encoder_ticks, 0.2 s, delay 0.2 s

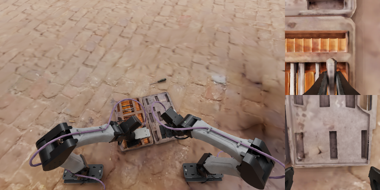R joints 45 70 45 -49 11 32, 194 -158 117, 32 6 -94, 21 -98 1, 90. L joints -57 89 43 -20 8 19, 161 25 61, 10 -42 -90, -97 -22 -1, 11. Camera -121 0 933, 56 0 -83, -1 -100 0
2564,2848,2559,1495,2172,2409,90,1403,3059,2537,1819,2141,2265,11

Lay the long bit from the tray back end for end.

2564,2848,2559,1495,2172,2409,90,1402,3098,2538,1794,2125,2265,7
